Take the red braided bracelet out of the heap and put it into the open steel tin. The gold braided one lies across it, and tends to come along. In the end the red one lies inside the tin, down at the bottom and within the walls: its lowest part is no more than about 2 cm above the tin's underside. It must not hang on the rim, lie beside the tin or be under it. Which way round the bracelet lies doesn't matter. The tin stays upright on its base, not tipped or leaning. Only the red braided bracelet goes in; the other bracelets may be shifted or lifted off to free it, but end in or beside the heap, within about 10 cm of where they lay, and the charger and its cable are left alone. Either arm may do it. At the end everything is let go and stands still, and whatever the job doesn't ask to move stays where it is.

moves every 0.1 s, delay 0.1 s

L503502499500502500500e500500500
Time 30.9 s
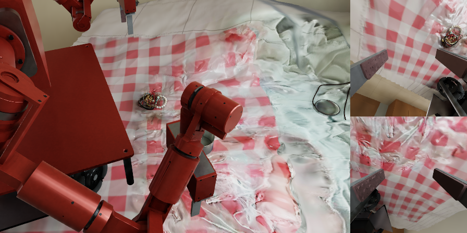C544 R508671359499600498539499408094e487642320 L448667558498600503538503408094e409641544

L513506494500508498500e499501500
L522512489500516497500e498503500
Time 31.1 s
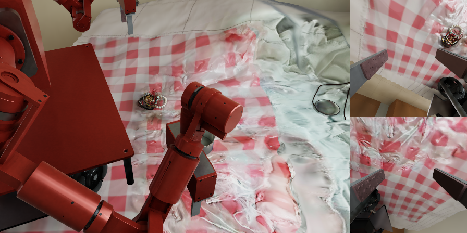C544 R508671359499600498539499408094e487642320 L450668557500600503533503406094e409641544

L528519483500522496500e497504500
L533525476499527495500e495505500
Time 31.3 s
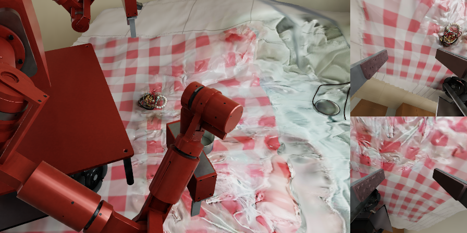C544 R508671359499600498539499408094e487642320 L456672554503600504517503401094e408642544

L535531468499531495500e495505500
L533535461498533495500e494506499
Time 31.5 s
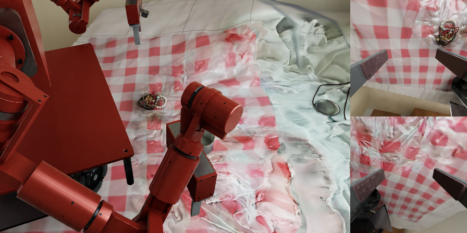C544 R508671359499600498539499408094e487642320 L464678548507600502493502400094e406643544

L529538455497534495500e494506499
L523539451497533494500e493506499
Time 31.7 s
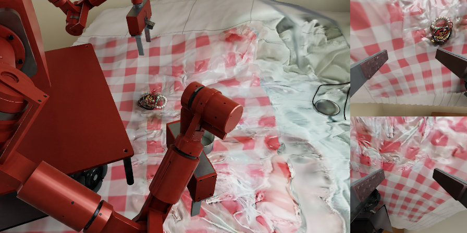C544 R508671359499600498539499408094e487642320 L471686539511599498466501406094e405644544

L516539450496531495500e493506499
L511537451495528495500e495505499
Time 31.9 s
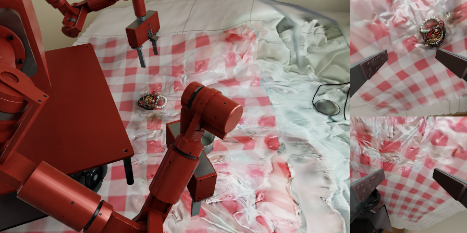C544 R508671359499600498539499408094e487642320 L475695528513599492444501417094e403645544

L506533455495525495500e495505499
L501528462496520497500e496504499
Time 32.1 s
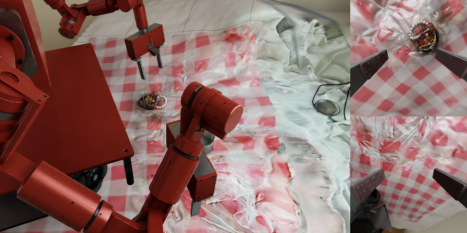C544 R508671359499600498539499408094e487642320 L476702518515598486429501430094e402646544

L500520472497514497500e498502499
L500511483498508498500e498502499
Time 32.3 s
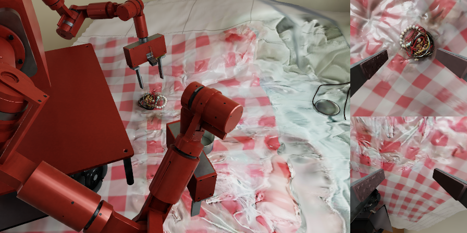C544 R508671359499600498539499408094e487642320 L476707512515597482421501439094e401647543

L501504493e501500499
L502501497
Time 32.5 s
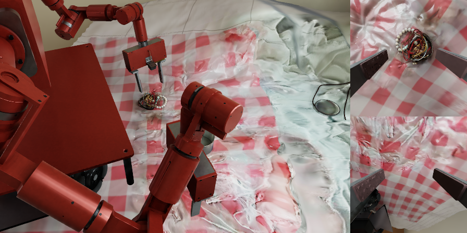C544 R508671359499600498539499408094e487642320 L475708511515597481420501441094e401647543

L502500498
L502500498
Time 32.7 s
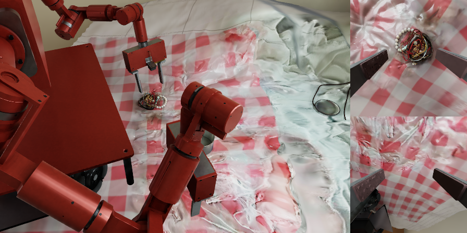C544 R508671359499600498539499408094e487642320 L475708511515597481420501440094e401647543

L502500497
hold
hold
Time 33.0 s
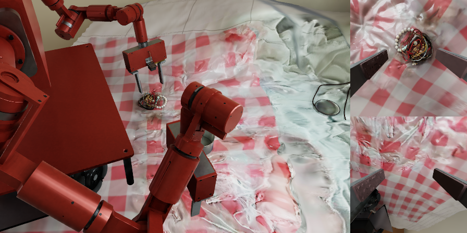C544 R508671359499600498539499408094e487642320 L475709511515597481420501441094e401647543

hold
L501505501500501500460
L502509502500501499460
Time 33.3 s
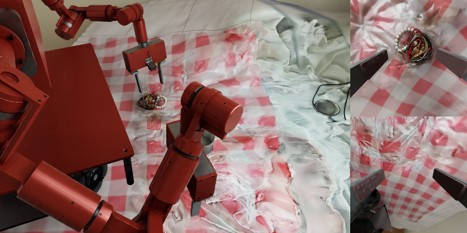C544 R508671359499600498539499408094e487642320 L476710511514597481419500441078e401647543

L502510501500502499460
L502511501501502500461
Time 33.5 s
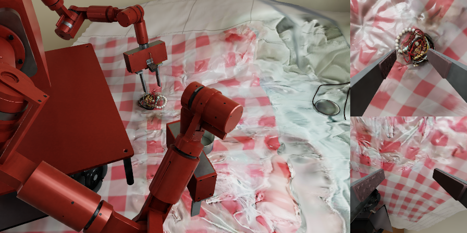C544 R508671359499600498539499408094e487642320 L477711511515597480418501442046e401647543

L503511502501502500474
L503511502500502500491
